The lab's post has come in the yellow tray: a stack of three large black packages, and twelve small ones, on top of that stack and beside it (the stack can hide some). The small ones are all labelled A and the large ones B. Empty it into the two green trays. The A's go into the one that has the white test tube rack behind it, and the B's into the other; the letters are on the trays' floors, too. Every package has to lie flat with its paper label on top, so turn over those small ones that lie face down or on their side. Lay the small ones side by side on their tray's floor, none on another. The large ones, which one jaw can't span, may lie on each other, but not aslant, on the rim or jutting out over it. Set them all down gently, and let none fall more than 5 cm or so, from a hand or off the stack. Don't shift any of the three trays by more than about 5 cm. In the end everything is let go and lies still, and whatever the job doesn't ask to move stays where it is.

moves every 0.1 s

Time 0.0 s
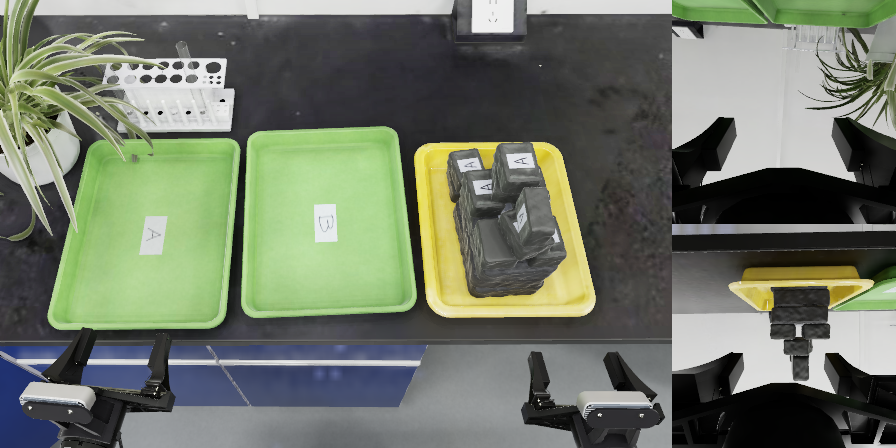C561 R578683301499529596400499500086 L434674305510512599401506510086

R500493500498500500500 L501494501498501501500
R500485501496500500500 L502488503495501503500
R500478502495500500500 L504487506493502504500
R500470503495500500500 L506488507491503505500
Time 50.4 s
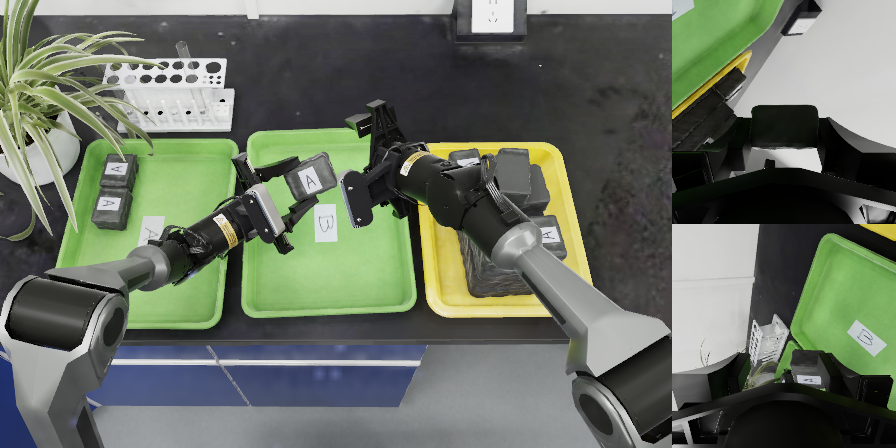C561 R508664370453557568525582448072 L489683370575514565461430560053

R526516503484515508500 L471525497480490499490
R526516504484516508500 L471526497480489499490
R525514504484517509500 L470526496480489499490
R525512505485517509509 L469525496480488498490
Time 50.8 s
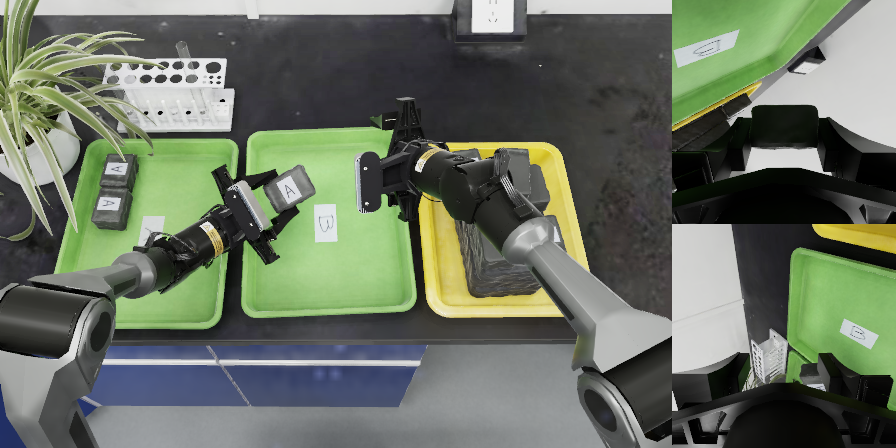C561 R516666371459563566503574432074 L479692369566530569450448570053

R525510505486518509509 L468524496481488498490
R526510505486518509505 L467522497482487498490
R526511505487518509500 L466522497482486498490
R527511505487519509500 L465520497483485498490
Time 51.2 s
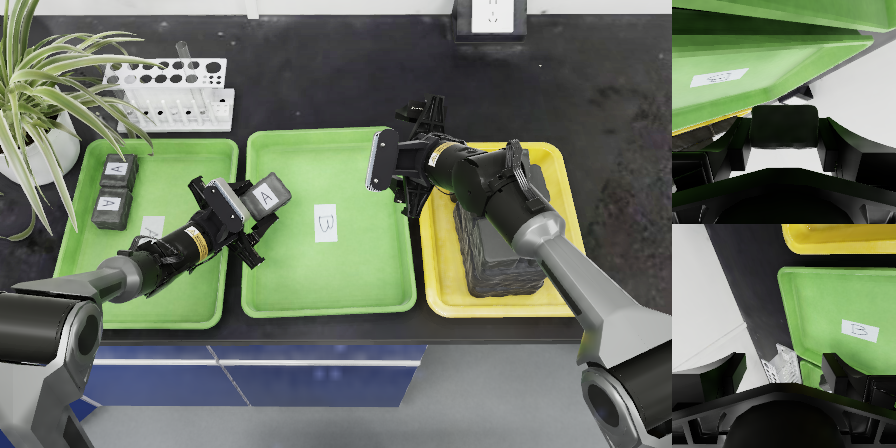C561 R522667373465566566481564426080 L469698368556543571438465570053

R527511505487519509500 L464519497483484498490
R528510505487519509500 L462517498484483498490
R528510505488519509500 L461516499485483498490
R528511504488520509500 L459514500486482497490
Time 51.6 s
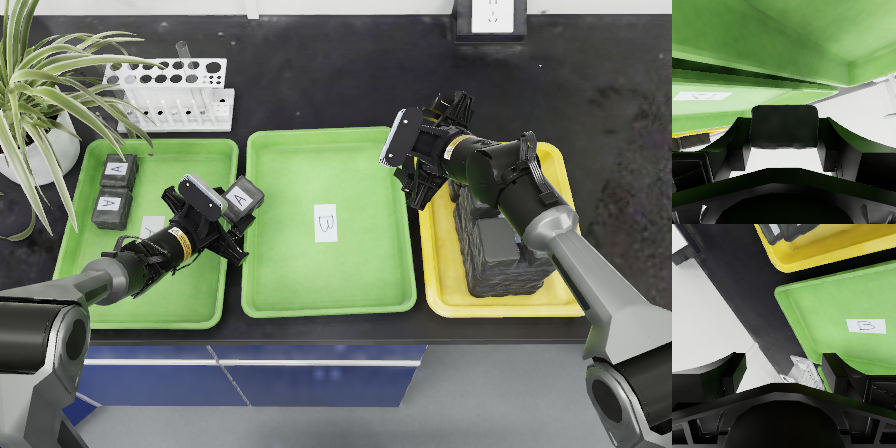C561 R528667375469569566461554426081 L459702368545552573425477562053

R529513503488521508500 L459513500486481497490
R529512503488521508500 L458510501488481498490
R530512503488521508500 L457507503489480498490
R531512503489521508500 L456503506491480498490
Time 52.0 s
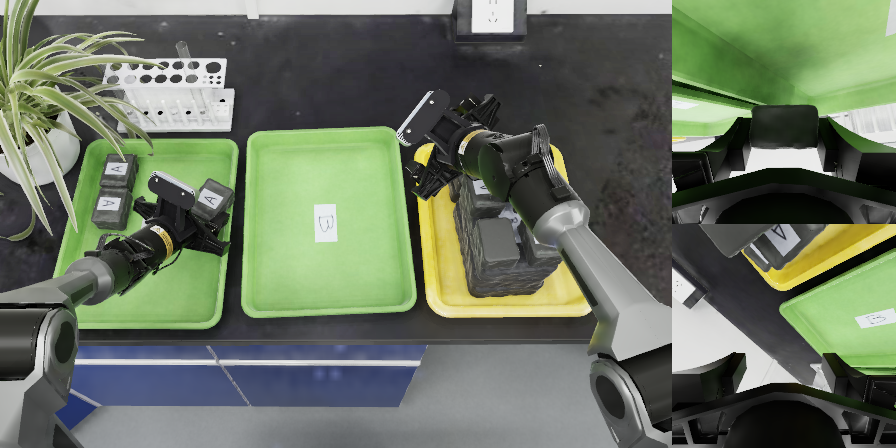C561 R536667376477572565436539434081 L445704369529560574410491543053

R531513502489522508500 L455500507492479498490
R532514502490522508500 L454498507493479498490
R532513502490522508500 L453498507493478499490
R532513501490522507500 L453498506494479499490
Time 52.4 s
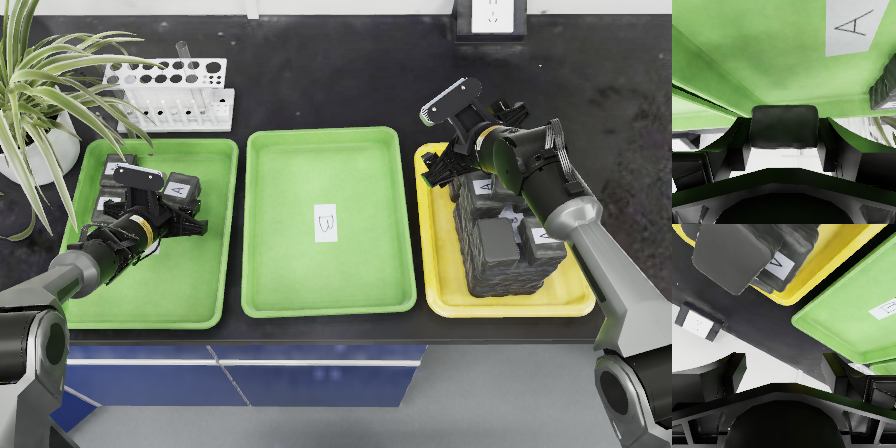C561 R544667377484574565418526449081 L432703372514564575402499520053

R532512501490522507500 L453498505495479499490
R533513500491523507500 L461501503497483500490
R534514500491523507500 L469505501497488501490
R534515499491523507500 L479512498497494503490
